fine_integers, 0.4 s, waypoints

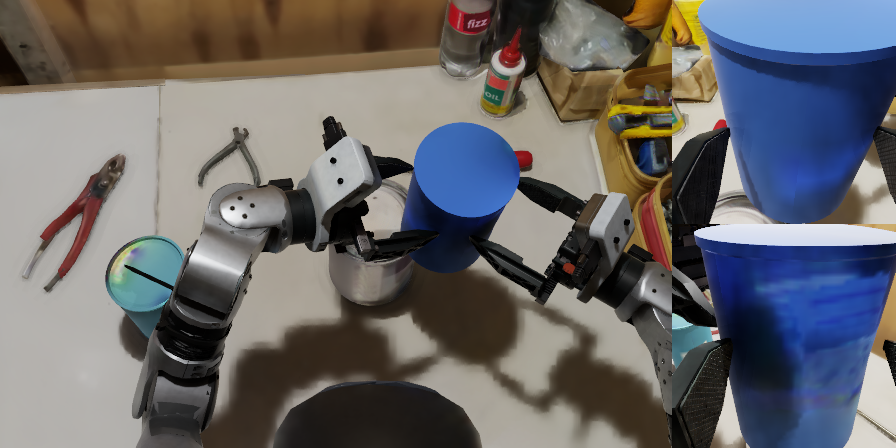R 316 -127 252, 58 82 -1, 82 -58 -2, 70. L 329 -50 255, 27 -92 -27, -96 -28 0, 70. Camera 7 24 864, 44 0 -90, 0 -100 -1
31634,-12738,25183,-16597,-8353,-16232,7025,32939,-4984,25508,16424,-12313,12406,6970

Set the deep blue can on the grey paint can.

33244,-8282,26493,-15552,-9023,-15909,6453,33878,-3188,26953,15668,-12495,12495,6443
